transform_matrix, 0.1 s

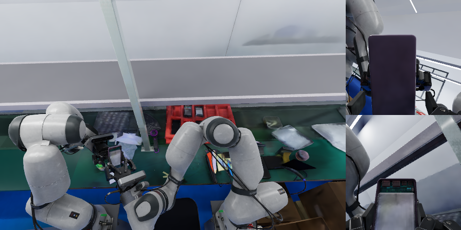R 223 216 348, 87 46 15, 47 -74 -48, 65. L 208 230 317, -64 -67 38, -49 74 47, 89. Camera -126 -64 1104, 62 -1 -78, -3 -100 -1
right matrix: 0.108 0.473 0.874 0.223 -0.492 -0.739 0.461 0.216 0.864 -0.480 0.153 0.348; gripper: 0.065
left matrix: 0.588 -0.490 -0.644 0.208 -0.116 0.737 -0.666 0.230 0.801 0.466 0.376 0.317; gripper: 0.089

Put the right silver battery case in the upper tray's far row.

right matrix: 0.111 0.466 0.878 0.208 -0.492 -0.742 0.456 0.195 0.864 -0.482 0.146 0.355; gripper: 0.025
left matrix: 0.590 -0.489 -0.643 0.224 -0.115 0.737 -0.666 0.251 0.799 0.466 0.379 0.306
